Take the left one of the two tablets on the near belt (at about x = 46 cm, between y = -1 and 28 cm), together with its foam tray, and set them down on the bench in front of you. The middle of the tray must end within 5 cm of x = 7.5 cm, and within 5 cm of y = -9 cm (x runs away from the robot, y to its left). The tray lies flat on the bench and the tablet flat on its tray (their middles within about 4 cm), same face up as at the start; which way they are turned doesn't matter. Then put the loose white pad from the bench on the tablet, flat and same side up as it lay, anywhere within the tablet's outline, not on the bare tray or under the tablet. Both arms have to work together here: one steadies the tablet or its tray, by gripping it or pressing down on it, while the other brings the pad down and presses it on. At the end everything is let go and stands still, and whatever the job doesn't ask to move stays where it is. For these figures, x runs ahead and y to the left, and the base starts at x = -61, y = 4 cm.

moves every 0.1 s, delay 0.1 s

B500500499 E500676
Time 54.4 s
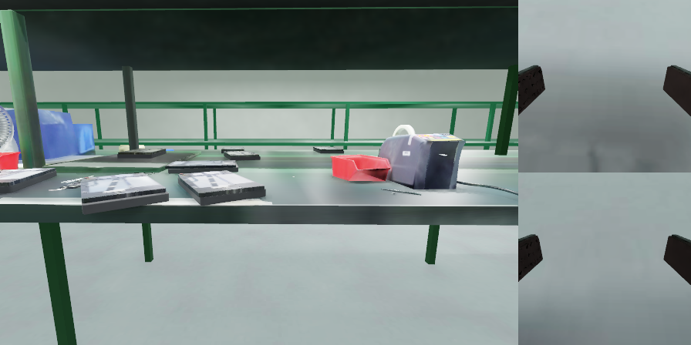C510 R596678385495566575600505502094e605641261 L399694367499567574600498503094e396644242 E500514

R501498502 L503501499 E500676
R501497502 L503501499 E500629
R501498501 E500559
E500513
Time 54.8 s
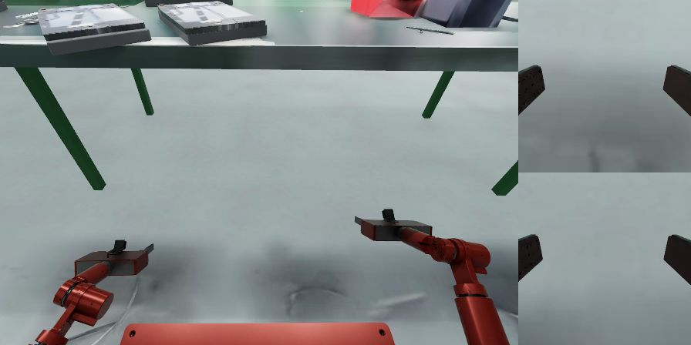C543 R596671380495566575600505502094e605635256 L399687362499567574600499503094e396637237 E500543

hold
R498491495498499500500 L506490497498501500500
R495484489497497499500 L510480493496502500500
R492476482495496498500 L514468489495503501500
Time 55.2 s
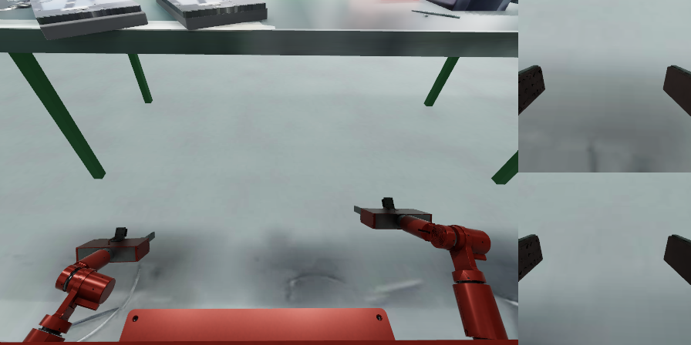C545 R595669378494567574600505503094e605634256 L400684361499569573600498502094e396637237 E500545

R490469477493495498500 L518460486493503501500
R490466475492494498500 L521456486493503500500
R490465474492494497500 L521457488491503502500
R494480486496497498500 L512475492495502501500
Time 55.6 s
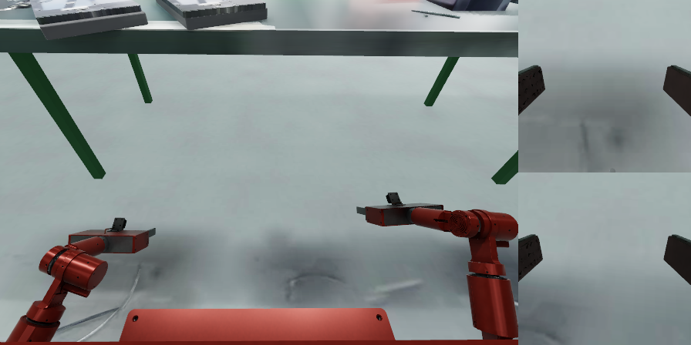C545 R591656367491575565599503511094e606633259 L408668354501577564600500498094e400636243 E500545

R494478486496497499500 L509472495497501500500e621463508
R495484488496497499500 L509480491497502500500e614464500
R493477487496496499500 L524474485491501498500e583455514
R495483488496498499500 L514479489495501499500
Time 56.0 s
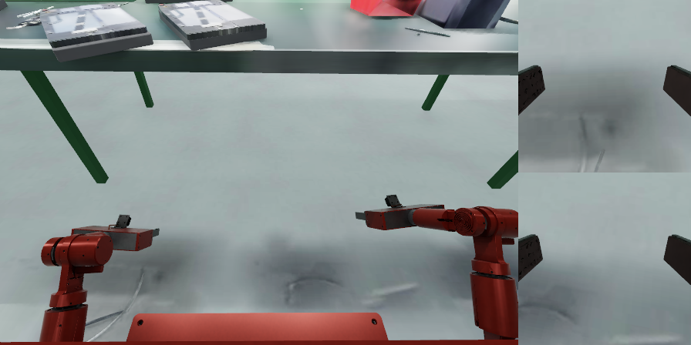C545 R588656361489579560599502516094e607633260 L412666352502580560600502495094e425634247 E500545

R494477486496497499500 L513471494495502500500
R495484487496497499500 L509480490496501500500
R494477487496496498500 L512470494496502501500
R495483488496497499500 L509478490497502500500
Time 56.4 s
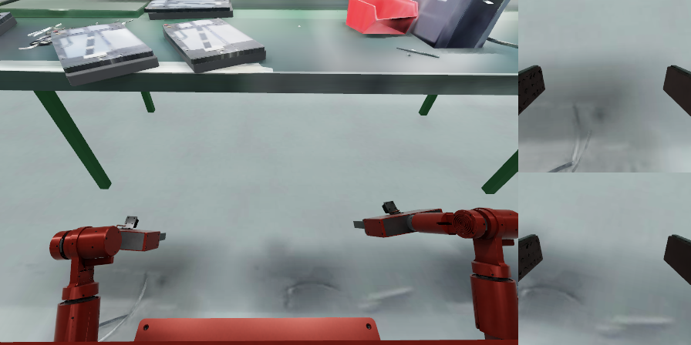C545 R586659355488583554598501520094e607633260 L418666348503584553600501492094e433632249 E500545

R494477487496497499500 L511470494496502501500
R496483488496498499500 L508479490497502500500
R494477488496497499500 L512471493496502500500
R495484488496497499500 L509479490497502500500
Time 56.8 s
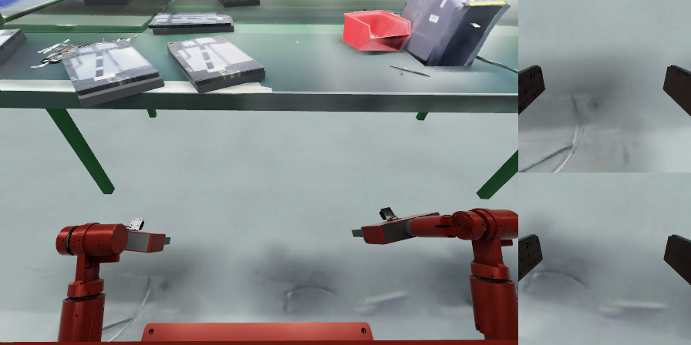C545 R583661350487586549597501525094e607633260 L422666345504588548599501489094e433631250 E500545

R493477489496496499500 L512470494497502501500
R495482490496497499500 L509479491497501500500
R493475490496497498500 L512470493497502500500
R490465484493495498500 L519459487493503501500e501471520
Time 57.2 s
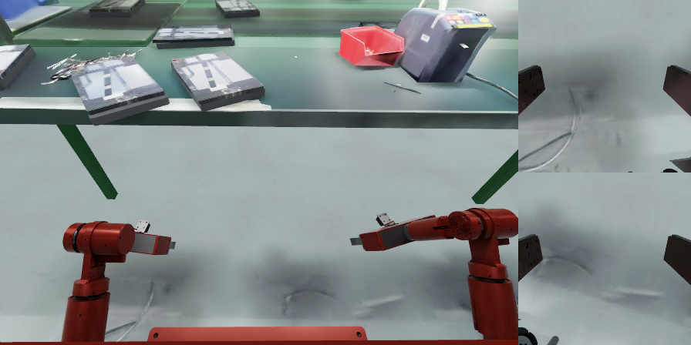C545 R581663345487590542596500530094e607633261 L427666341505590543599501487094e433631252 E500545

R488459487493494498500 L522451491494504500500
R488456490496493498500 L522452493496504501500
R493473496500496500500 L512471496501502499500
R492473496500496500500 L513471497501502500500
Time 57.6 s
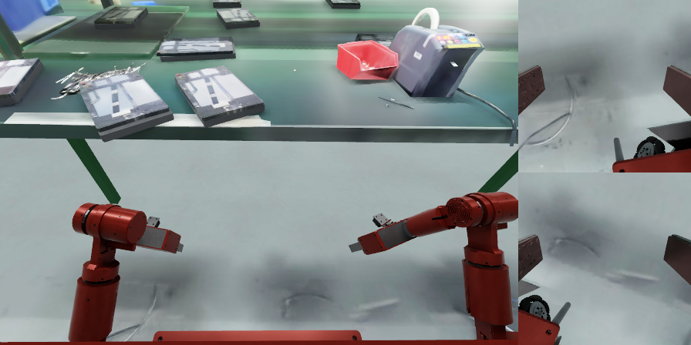C545 R576658340486593535593500538094e605631267 L435658338506593536598501482094e433630258 E500545

R494479495499497500500 L511478495
R498491500 L502490498503501498500
R495480498499497500500 L510479497501501499500
R495479499500497499500 L510478496502502499500
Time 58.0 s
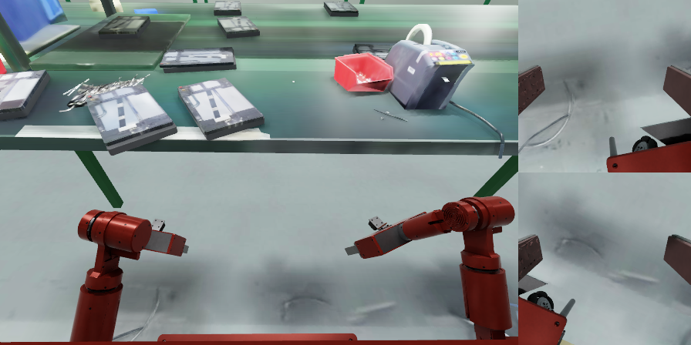C545 R574660338484593533591501541094e605631266 L439660336507593537598501481094e433630256 E500545

R493471501501496499500 L513471497503503499500
R488458499499494500500 L521459496501503500500
R492471503500496500500 L512471498503502498500
R492471503500496500500 L513471498502502499500
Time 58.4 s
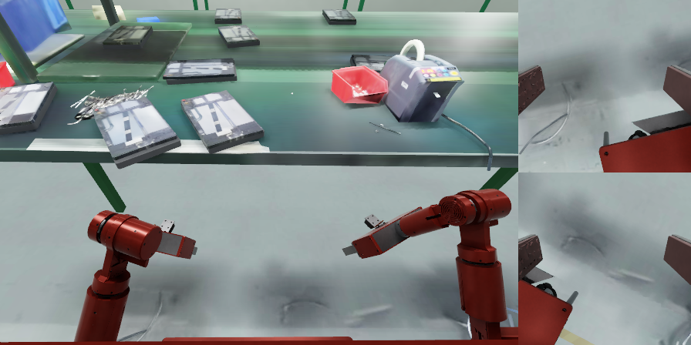C545 R571657338482593532588500547094e604630269 L446657336509592539597501477094e433630256 E500545

R494478500499497500500 L510477496502502499500
R493470503500496500500 L513470498503503498500
R489457501499494499500 L520458495502504499500
R486451504500493500500 L523450497503504498500
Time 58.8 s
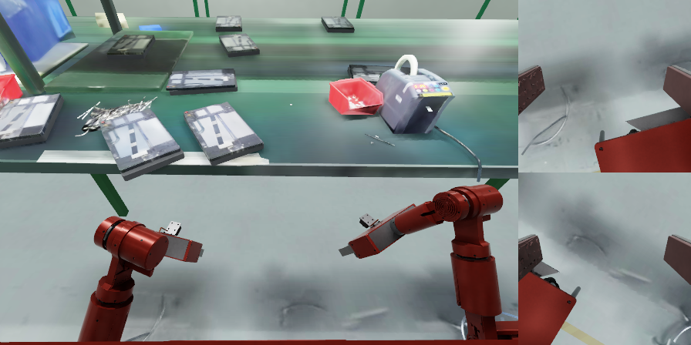C545 R568656338481594529585501553094e603629272 L452656334510591540597501474094e434630255 E500545

R486451504500493500500 L523451497503504498500
R487451504500493500500 L523450498504505498500
R487450504500493500500 L523450498503504498500
R486450504500495500500 L523451501502503498500
